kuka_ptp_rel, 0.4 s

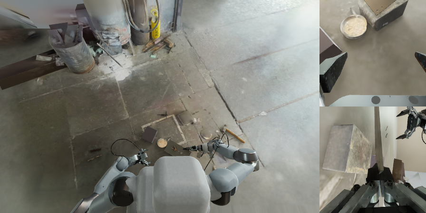R joints -27 39 -74 58 -80 23 65, 257 -165 129, -1 95 -31, 0 31 95, 2. L joints 100 -45 -17 -106 0 3 35, 203 134 136, 26 -66 -71, -92 -38 1, 101. Camera 60 58 1499, 41 -1 -91, -1 -100 0

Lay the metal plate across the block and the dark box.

R: PTP_REL {A1 0.08, A2 0.05, A3 0.01, A4 0.01, A5 0.02, A6 0.08, A7 -0.09}
R: GRIP(0.0)
L: GRIP(101.4)
